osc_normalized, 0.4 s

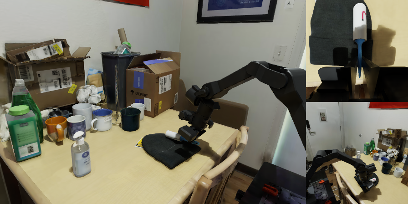R 449 -160 51, 28 0 -96, -1 -100 0, 7. Camera 113 486 454, 62 -72 -32, -75 -66 4

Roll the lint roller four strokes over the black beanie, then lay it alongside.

[-0.003, -0.001, -0.004, -0.012, 0.040, 0.016, 0.98]
